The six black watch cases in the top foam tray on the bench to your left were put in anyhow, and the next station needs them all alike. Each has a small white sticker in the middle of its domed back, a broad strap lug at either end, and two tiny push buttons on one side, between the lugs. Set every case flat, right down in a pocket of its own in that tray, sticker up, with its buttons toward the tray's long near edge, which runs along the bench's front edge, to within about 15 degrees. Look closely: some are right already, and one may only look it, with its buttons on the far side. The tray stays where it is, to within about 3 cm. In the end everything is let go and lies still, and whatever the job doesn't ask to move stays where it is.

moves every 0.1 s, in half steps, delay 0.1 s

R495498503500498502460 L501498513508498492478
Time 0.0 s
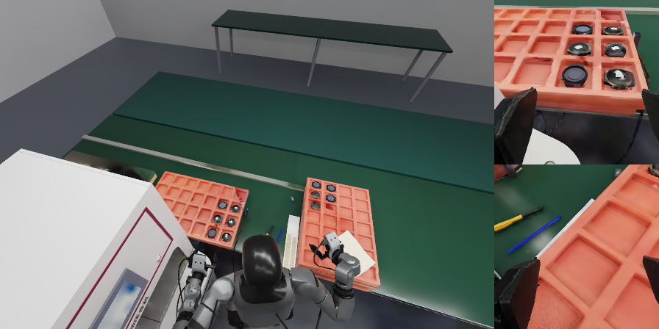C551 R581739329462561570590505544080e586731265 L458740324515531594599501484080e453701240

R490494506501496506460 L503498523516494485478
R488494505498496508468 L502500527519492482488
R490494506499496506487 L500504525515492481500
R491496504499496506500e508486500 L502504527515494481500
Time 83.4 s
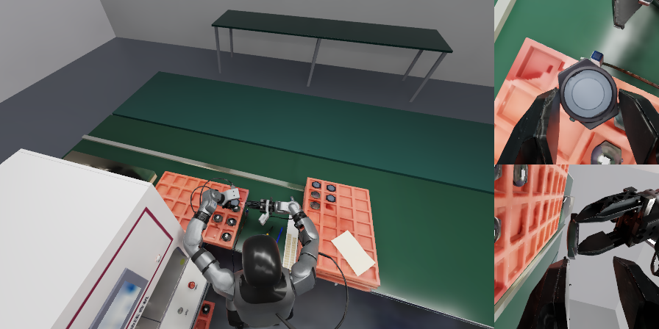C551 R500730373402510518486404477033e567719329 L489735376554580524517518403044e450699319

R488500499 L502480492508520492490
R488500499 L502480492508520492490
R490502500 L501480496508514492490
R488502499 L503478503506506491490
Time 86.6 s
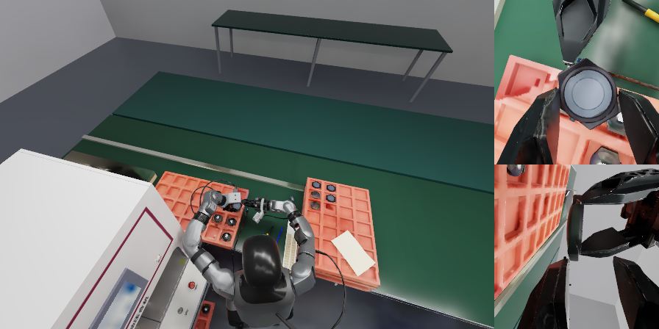C551 R495731376403511521484404476033e562719331 L492736373557580519506519402044e449700318

R487500487500492502466 L519470507508504492490
R483492484499492504480 L517474506506504491490
R482488481499490504500 L515478506506502491490
R482490481499490504500 L515478506506502491490
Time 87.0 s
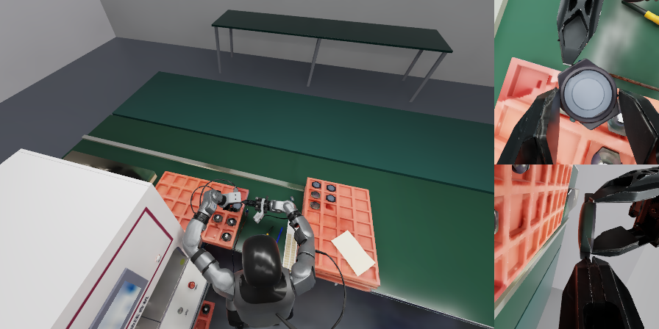C551 R495732377403512522483404476000e562719331 L492735373557580519506519402044e450700319

R482492479499490504500 L515478506506502493490
R482492481499492504500 L517478506506502493490
R482492481499492504500 L515478506506502493490
R482492481499490504500 L517478506506502493490
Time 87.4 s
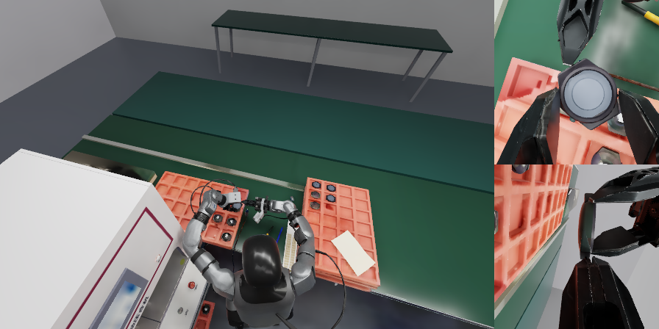C551 R495732377403512522483404476000e562719331 L492734373557580519506519402044e450700318

R482492479499490504500 L517478506506502493490
R482492479499490504500 L517478506506502491490
R482490481501490504500 L517478506506504491490
R482490481499490504500 L517478506506504491490
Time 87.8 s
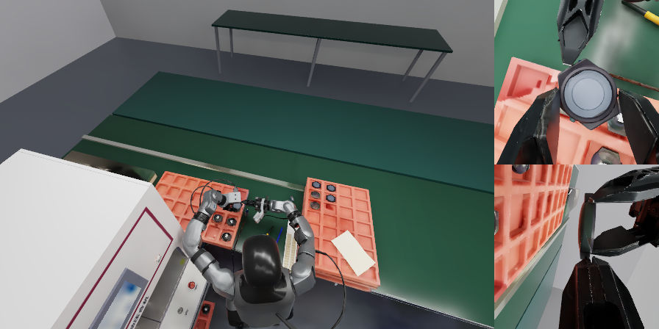C551 R495732377403512523483404476000e562719331 L492735373557580519506519402044e450700319

R482490481499490504500 L515478506506502493490
R482492479499490504500 L516480504506502493490
R482492479499490504500 L515480506506502493490
R482492479501490504500 L517478506506502493490
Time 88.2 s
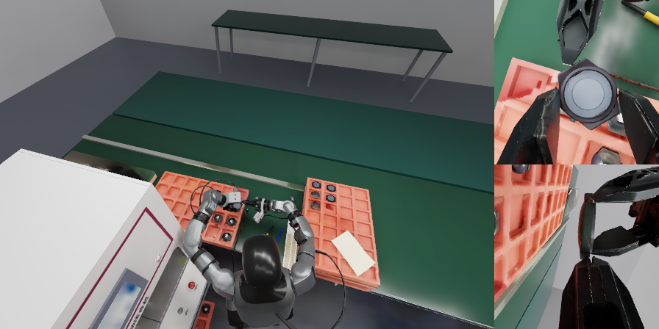C551 R495732377403512522483404476000e562719331 L492734373557580519506519402044e450700319

R482492481501490504500 L517478506506502493490
R489490479499490504500 L515478506506502493490
R495490478499490504500 L515478506506502493490
R497490477499490504500 L515478506506502493490
R499490477499490506500 L515478508508502494490
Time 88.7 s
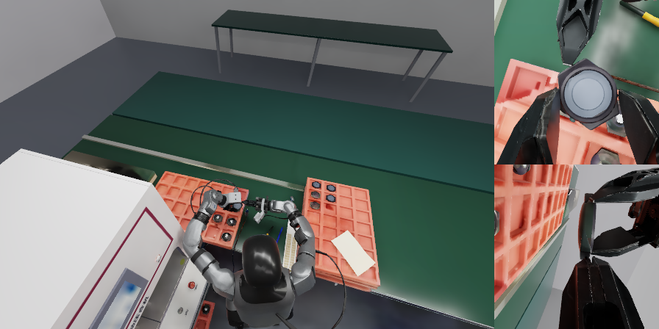C551 R496732377403512522483405476000e563719331 L493734372558580518505519402044e450700319

R499488479499492506500 L510478509508500494490
R499490479499492504500 L506482510508498494490
R499492479499490504500 L504484509505498495490
R497496479498490501500 L502488509505496497490
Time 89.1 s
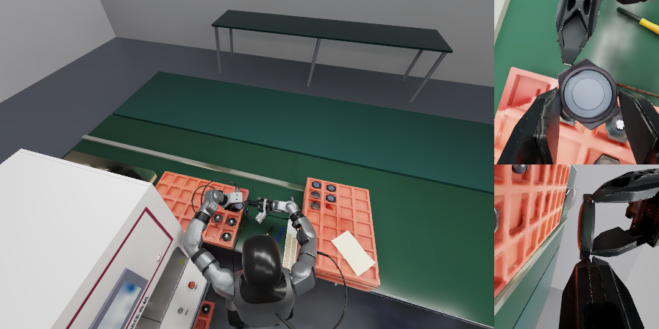C551 R498731376403511522484404475000e565719330 L495733372559579517503519402044e450700319

R499498479497490503500 L498490508505496497490
R497500479498490501500 L496492507
R499500479498492501534 L496492509
R499502479498492500534 L494494507
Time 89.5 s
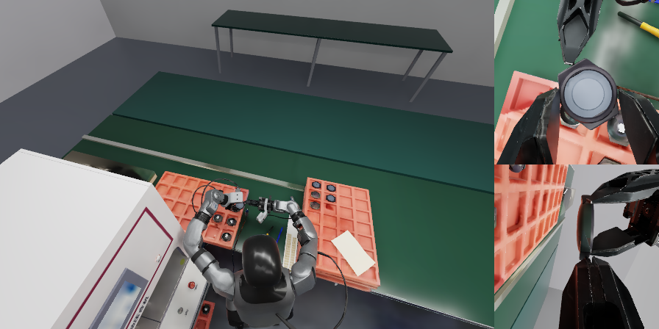C551 R499729376403509521486404474009e566719330 L495732372560578518503521402044e450700319

R503508480497492497524 L495496505
R506514485495494497506
R507514487495496497500
R511504498 L497506493
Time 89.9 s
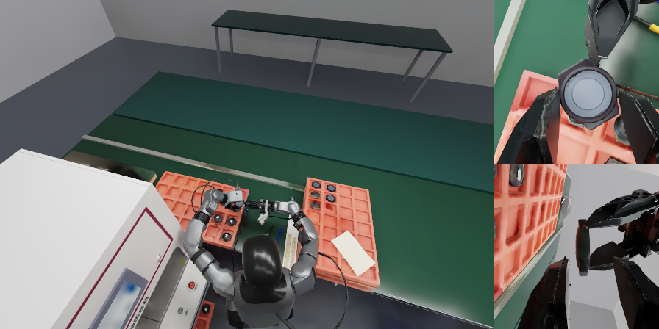C551 R499730373402509517487404476033e567719329 L495731374561576522505524403044e450700319

R512500501 L497508493493502503490
R510498502 L497506495
R505498503 L497506497
R505498503 L499506498
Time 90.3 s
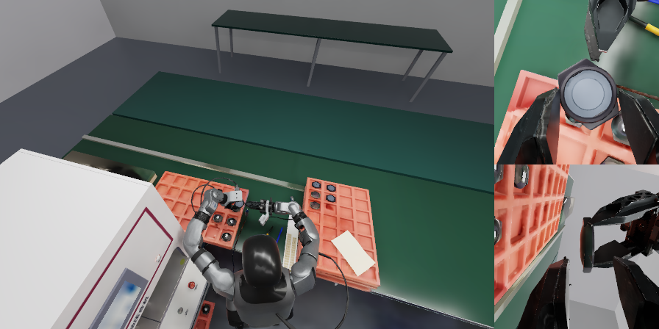C551 R500730372402510517486404476033e568719329 L495731373561577520504522402044e450700319

R505498503
R505498503
R503498503
hold
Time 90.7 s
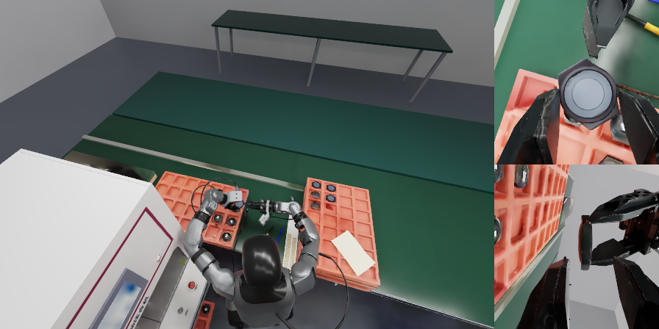C551 R501730372402510517486404476033e567719329 L495732373560577520504521402044e450700319

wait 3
R493502503
R487504503
R483506504
R483506504
R485508503
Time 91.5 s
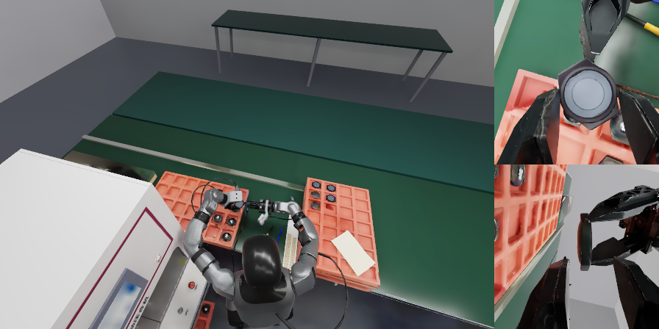C551 R499730373402509518487404477033e566719329 L495732373560577519504521402044e450700319

R485508501
R485506501
R485504501
R487506501
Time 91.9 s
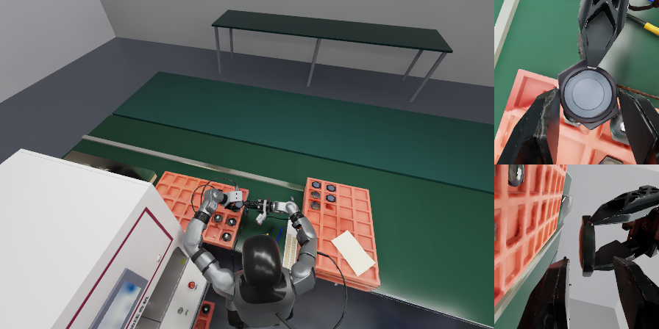C551 R497731374402509518487404477033e564719330 L495732373560577519504521402044e450700319

R488506499
R488506499
R486504499
R486504499
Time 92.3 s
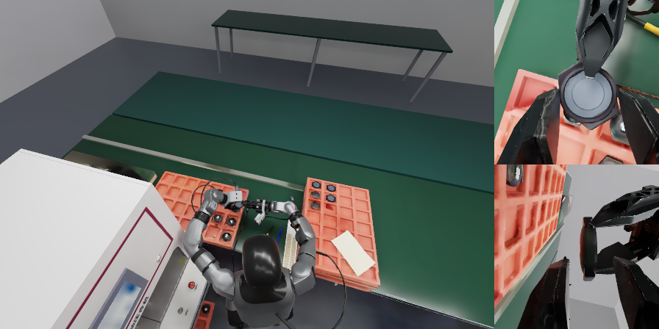C551 R495731374402509518487404477033e563719330 L495732373560577519504521402044e450700319

R488506499
R487506501
R487506501
R486504499
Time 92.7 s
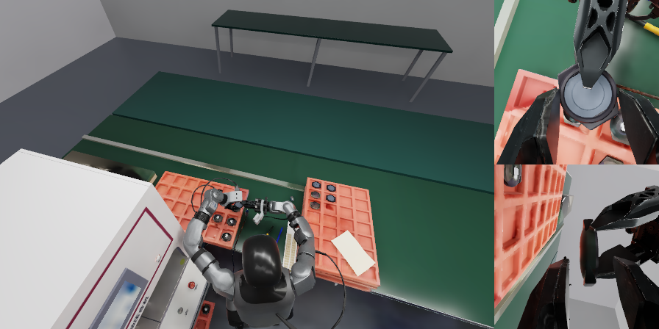C551 R494731374402509518487404477033e562719331 L495732373560577519504521402044e450700319

R490504498
R492504498
R497504497
R497504497
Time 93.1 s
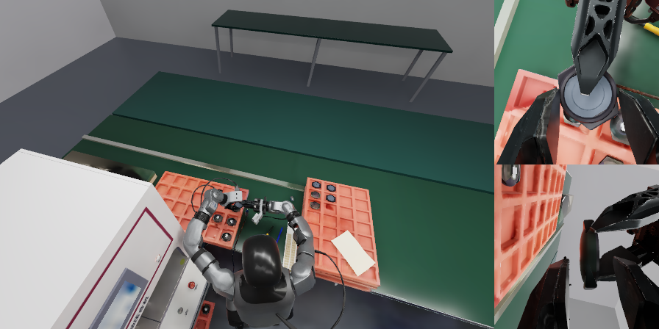C551 R493731375402509519487404477033e561719331 L495732373560577519504521402044e450700319

R497504495
R497504495
R497502497
hold
hold
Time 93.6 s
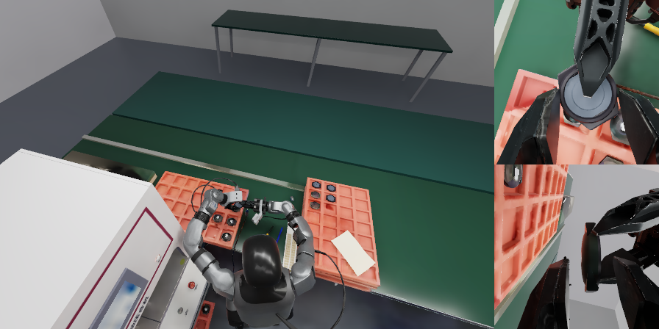C551 R493731374402510518486404476033e561719331 L495732373560577519504521402044e450700319

hold
hold
R500500498500498500466
R500500500500498500466
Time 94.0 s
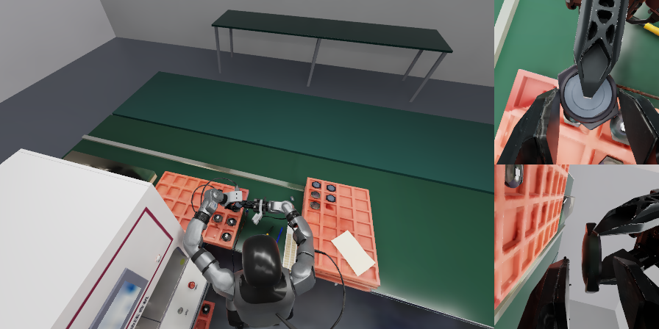C551 R493732374402510517486404476019e561719331 L495732373560577519504521402044e450700319

R500500500500500500481
R498498500502500500488
R498498500502500500488
R500498500500500500488
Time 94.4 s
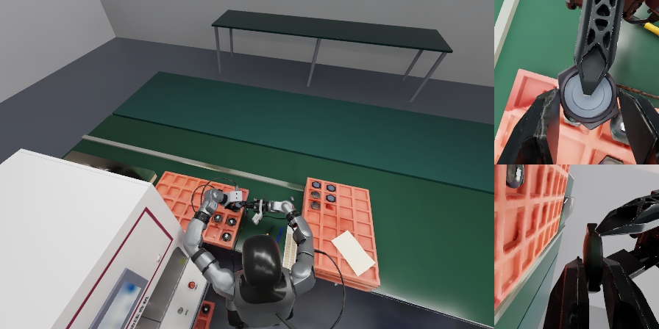C551 R493732374402510517486404476013e561719331 L495732373560577519504521402044e450700319

hold
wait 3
L500500500500500500531
L500500500500500500531
L500500500500500500521
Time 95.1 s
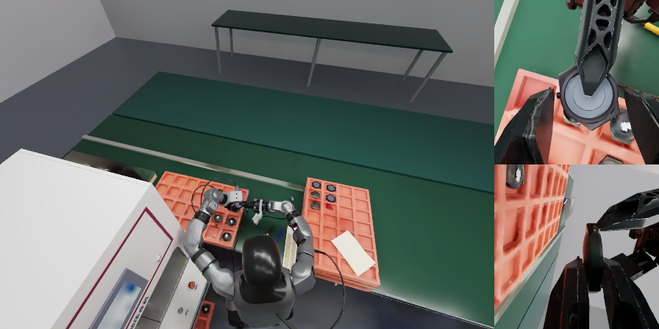C551 R493732374402510517486404476012e561719331 L495732373560577519504521402062e450700319

hold
hold
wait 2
R500500500455504508490 L498490500503500505500
R500500500412508516490 L497482497505502512500
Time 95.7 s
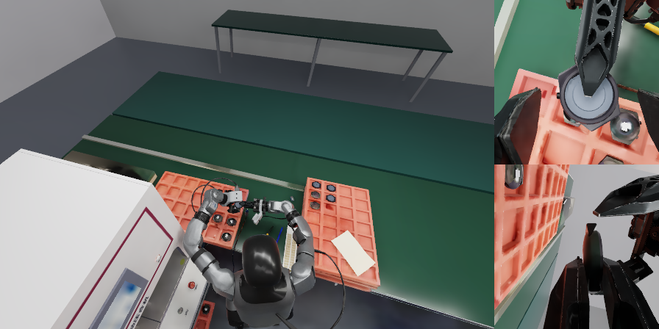C551 R493732374402511518485403482012e560720331 L495732373560578519504521402073e450699319

R500496500381512523490 L495474495508504520500
R504492499377512526490 L493474494507504524500
R502490499417506519490 L492484498504502517500
R499484498417506519490 L494490499504502519500
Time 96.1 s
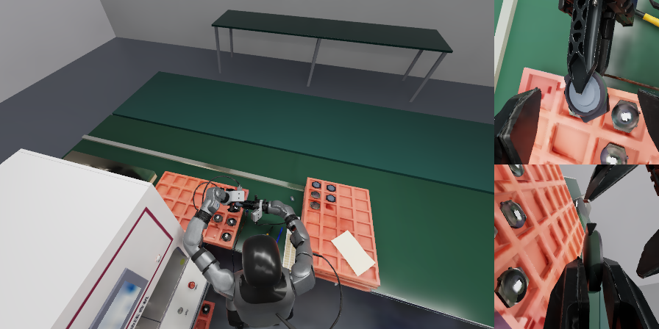C551 R493733375402511518499412547012e559725329 L494727372552583521498525403073e451695319

R497496495403506518490 L496488499507506524500
R496498493379510523490 L496488499507508530500
R495498495373510523490 L494494501507508530500
R496500493371508523490e502516490 L493504503507506532500
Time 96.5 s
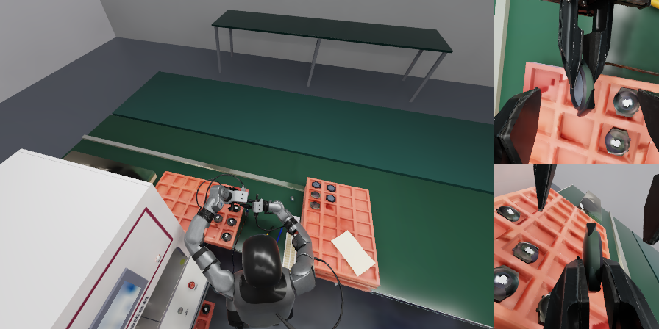C551 R493732375402510518512457589012e561728327 L494726371540589521489528405073e454692320

R496504491369508522490e493512494 L495510505507506532500
R498504491389506519490 L497512505506506528500
R498502491410504514490 L494512507503504521500
R496502493427504512490 L494510507504502517500
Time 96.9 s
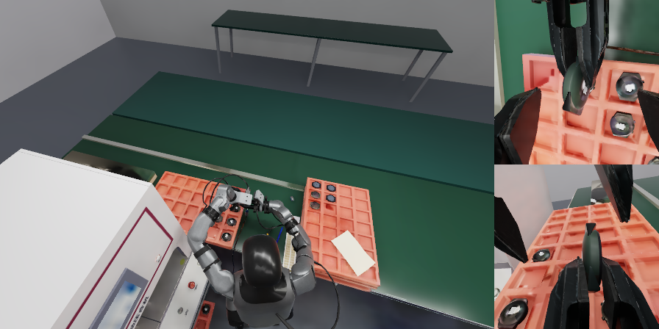C551 R493732374402510517519525595012e561729326 L494728372526594522480527406073e457691321

R495502495440504508490 L496508507503502515500
R499504496447504508490 L496506507503502513500
R499504496451504507490 L496506507504502511500
R497502495453502507490 L496504509504500509500
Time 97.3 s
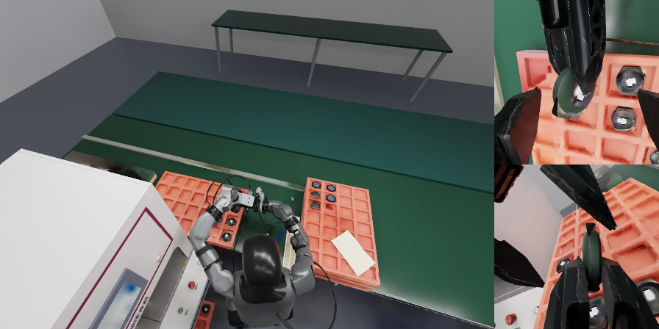C551 R493732374402510517520557580012e560728327 L494731372520596521476526407073e458691322

R497502495453502507490 L496504507504500509500
R497504495453502507490 L498504508504500507500
R497504495464502506490 L496500509504500507500
R497502495464502506490 L498502508504500507500e508486500
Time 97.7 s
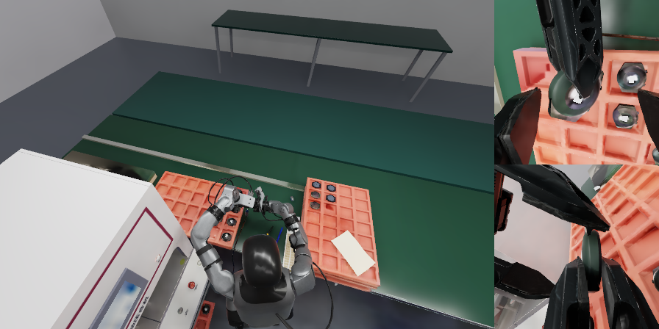C551 R493732374402510517518577561012e558727328 L494732372516596522473525407073e459690323

R497502495460502505490 L496502507504500507500e508486500
R497502495455502508490 L497506505501500504500
R497502495453502507490 L501510504501500504500
R497502495453502507490 L501508506501500504500
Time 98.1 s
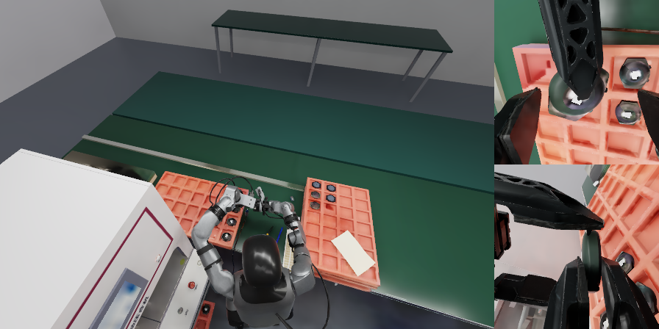C551 R493732374402510517517589543012e557726329 L494733373513597523471526408073e460689323

R497500493461500507490 L497506505501500504500
R497502493479498503490 L497502505
R496502493494498501490 L495500505
R495504495 L495500505
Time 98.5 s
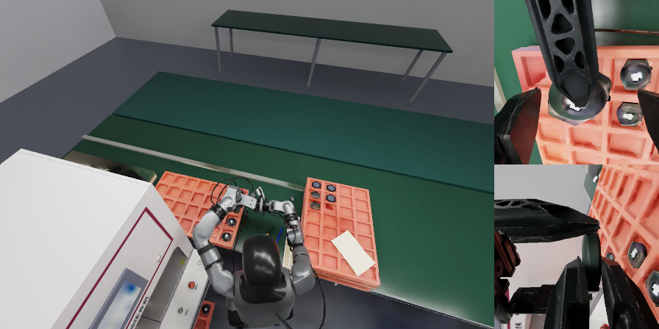C551 R493732374402509517513596524012e555726330 L495734373512597522470525408073e461689323

R495502495 L495500505
R495504495 L495500505
R495504495 L495500503
R497504495
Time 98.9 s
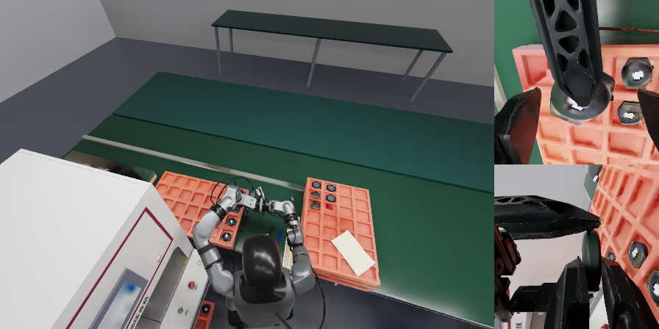C551 R493732373402509516513596524012e555726330 L494734373512597523470525408073e461689323

R499504498
hold
hold
hold
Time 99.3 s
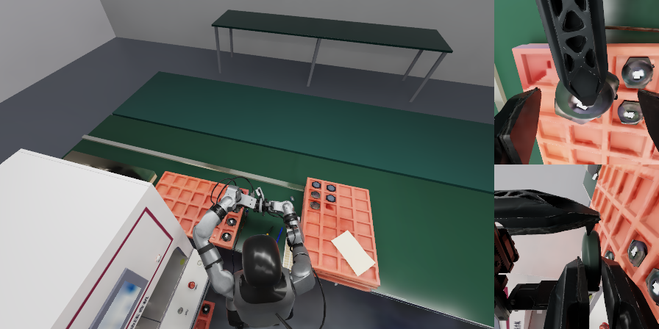C551 R493732373402510516514596525012e555726330 L494734373511597523470525408073e461689323

hold
L499500504500498500492
L501498506500498500492
L501498506500498500485
L501500502500500500489
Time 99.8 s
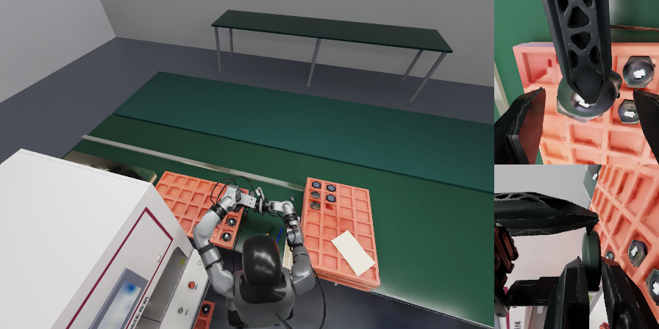C551 R493732373402510516513596524012e555726330 L494734374511597523471525408064e462689324

L502500500500500500495
hold
hold
hold
L500500500500500500477
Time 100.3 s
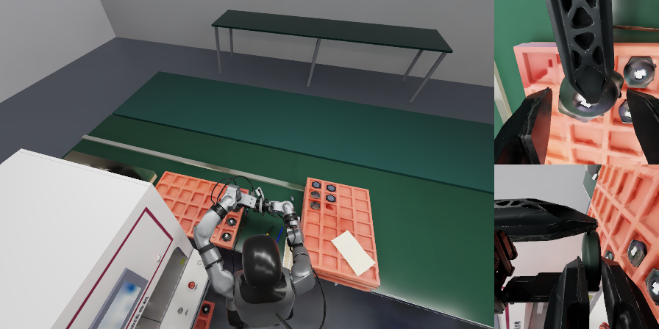C551 R493732373402510516514596524012e555726330 L494734374511597523471525408056e462689324

L500500500500500500477
L500500500500500500488
L500500500500500500490
L500500500500500500490
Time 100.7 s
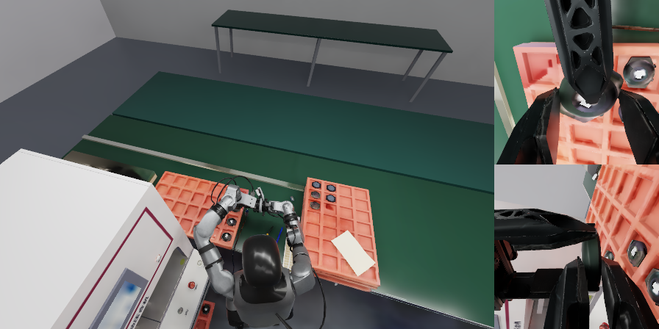C551 R493732373402510516514596524012e555726330 L494734374511597523471525408044e462689324

L500500500500500500490
R500500500500500500522
R500500500500500500522
R500500500500500500517
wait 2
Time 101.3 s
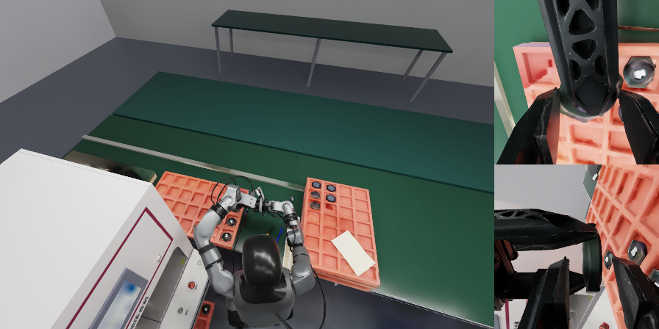C551 R493732373402510516514596525033e555726330 L494734374511597523471525408044e462689324

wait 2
R511498496 L489500502
R524498495 L481502504
R530494493 L472502504
R532494493 L468506505
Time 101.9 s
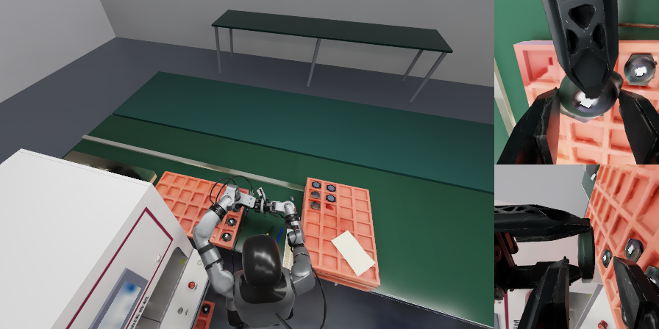C551 R495733373402511516514596525033e556726329 L492733375511597524471526408044e461689323

R524494493 L469512493493496503490
R518494494 L471514483488492505490
R512494495 L473516477484490506490
R514496495 L473514475482490506490
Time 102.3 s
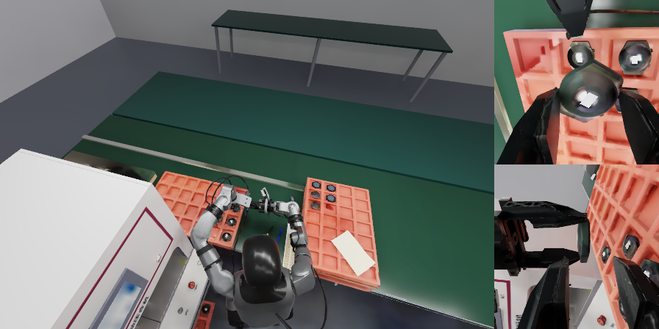C551 R499732372402510516514596525033e559727328 L488735374509597520473522406044e459690322

R511496496 L480510481486492505490
R511496498 L480510481489492504490
R511496498 L478510480489490504490e497488493
R513498497 L477512476486490505490e496486491
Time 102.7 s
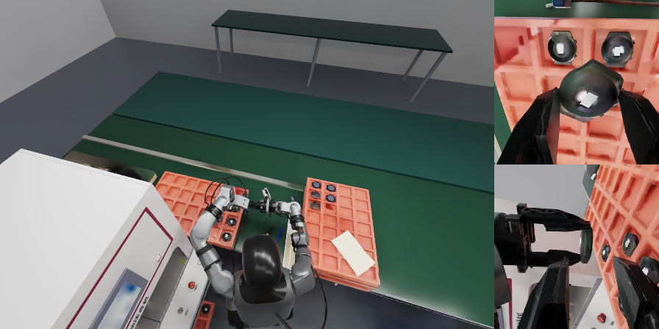C551 R501732372402511516514596525033e561727328 L483737370503599513477513403044e459689322

R513496497 L477512474486488505490
R511496496 L478512478489490504490
R511496496 L480510479489490502490
R513496497 L480510479491490502490
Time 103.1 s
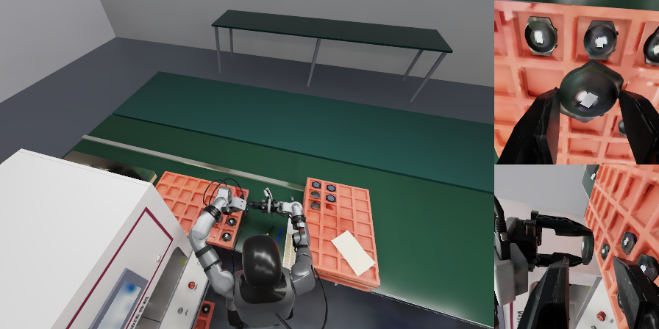C551 R503731371402510516514596525033e562727328 L479739367500600506483506402044e458688321

R513498497 L479512476491488502490
R513498497 L479514475491488504490
R511498496 L484510480491490502490e497488493
R513496497 L482512479491490502490e498488491
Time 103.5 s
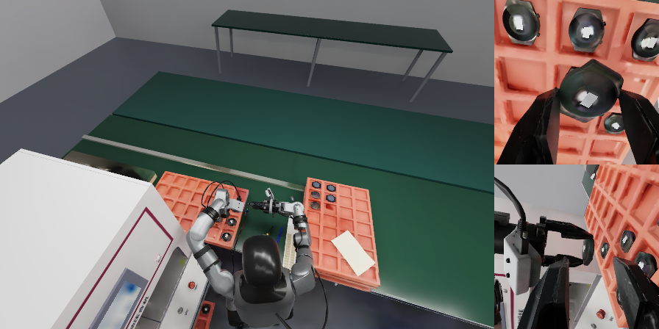C551 R505731371402510516514596525033e563727327 L475741363498600502489502401044e456688320

R513496497 L480514481494490501490
R515498497 L480520479494488501490
R513496497 L478518478495486503490
R511496498 L484516482495490503490
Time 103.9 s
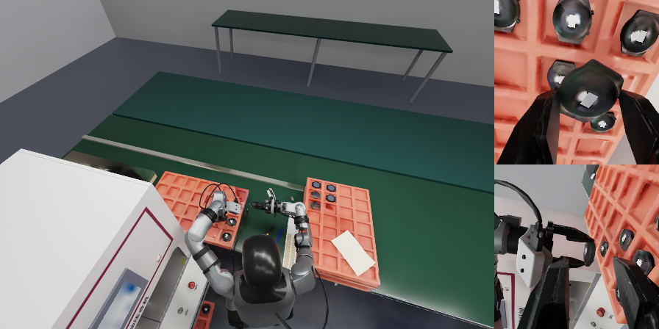C551 R507731371402511516514596525033e564727327 L472744360496600498495498400044e455687318

R511496496 L484516482496490501490
R513498497 L484518482498488500490
R515496497 L480522479496486499490
R515494497 L481526477496486499490
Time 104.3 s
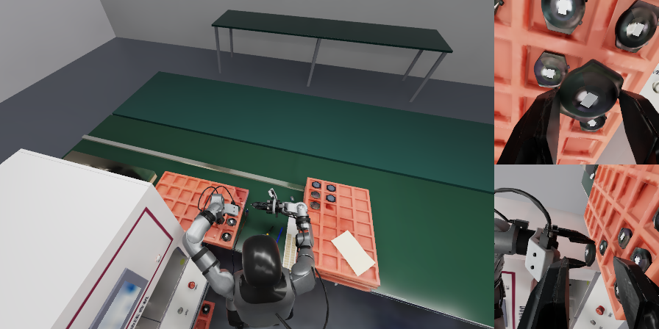C551 R508731370402511516515596525033e565727327 L469746358495600497502497400044e453688317

R513496497 L484524480496490499490
R511496496 L484526480496490499490
R511496496 L484526480496490499490
R511496496 L484528480496488499490
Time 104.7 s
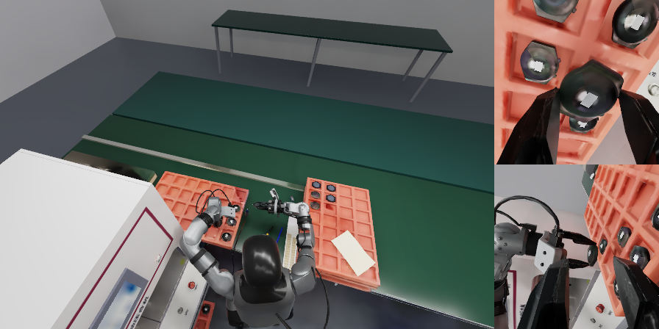C551 R510730370402511516514596525033e566726326 L465749355495600497509497400044e450688315

R511498498 L486526480498490500490
R511496498 L488524483498490500490
R511498498 L490522483497490497490
R509500498 L494520484497492497490
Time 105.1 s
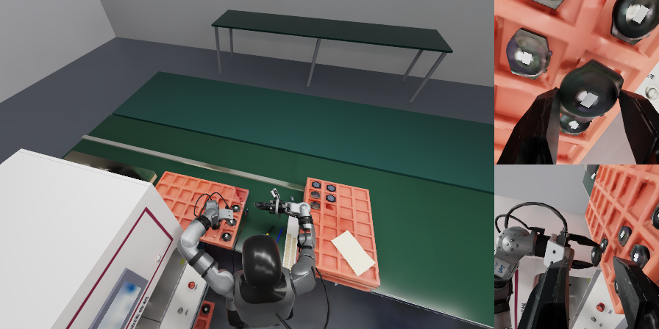C551 R512730370402510515514596525033e567726326 L463752353495600497515498401044e448689314

R508498500 L493518486497494497490
R508498500 L493518486498494500490
R508498500 L493518486498494500490
R508500500 L493518486499494498490
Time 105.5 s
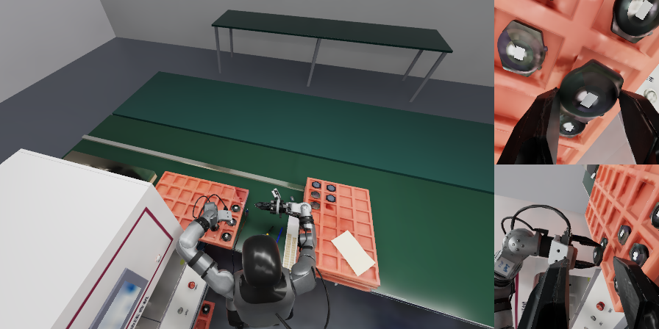C551 R512730369402510515514596525033e568726326 L462753352496600498517499402044e447690313

R508500500 L495518486497494497490
R508500500 L495518486497496497490
R508502500 L497516487497496497490
R508502500 L496516489
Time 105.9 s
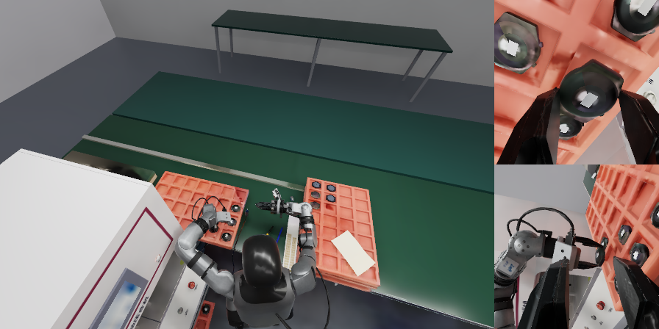C551 R513729369402510515514596525033e568726326 L461755351497600499520500402044e446691312

R508502500 L496516489498496500490
R508502500 L495516488498494500490
R508500500 L495514486497494497490
R508502500 L495516486497494497490
